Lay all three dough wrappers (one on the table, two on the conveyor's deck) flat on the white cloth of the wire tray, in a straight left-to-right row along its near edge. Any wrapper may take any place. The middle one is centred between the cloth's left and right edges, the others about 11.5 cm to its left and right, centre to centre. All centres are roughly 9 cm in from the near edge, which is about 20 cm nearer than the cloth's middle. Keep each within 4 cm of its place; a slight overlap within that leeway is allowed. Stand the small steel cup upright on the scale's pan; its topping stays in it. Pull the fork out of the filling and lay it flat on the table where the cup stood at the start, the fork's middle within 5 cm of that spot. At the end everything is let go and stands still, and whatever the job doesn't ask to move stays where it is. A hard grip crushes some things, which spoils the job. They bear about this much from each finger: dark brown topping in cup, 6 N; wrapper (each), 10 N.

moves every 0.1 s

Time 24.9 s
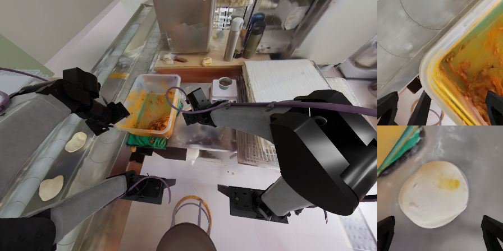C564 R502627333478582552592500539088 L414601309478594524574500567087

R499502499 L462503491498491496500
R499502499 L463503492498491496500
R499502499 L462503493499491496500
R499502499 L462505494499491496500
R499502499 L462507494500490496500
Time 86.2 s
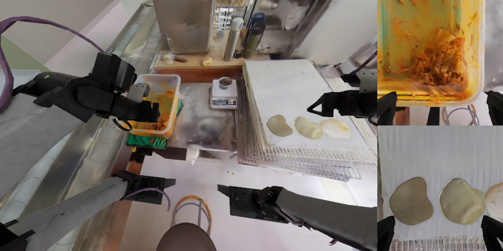C564 R611582305505592539599500488088 L456590311506591540599499488090

hold
hold
hold
hold
hold
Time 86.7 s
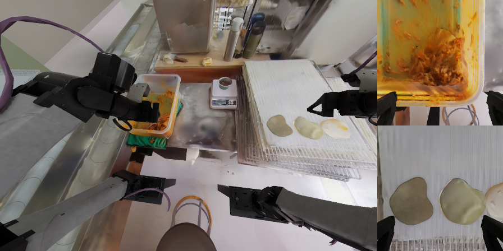C564 R611582305505592540599500488088 L456590311506591540599499488090

hold
hold
hold
hold
hold
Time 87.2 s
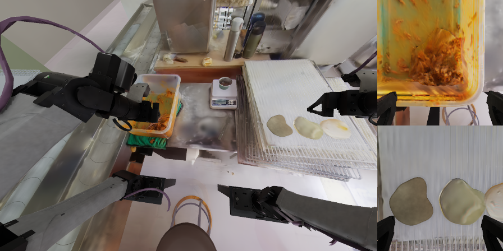C564 R611582305505592540599500488088 L456590311506591540599499488090

done
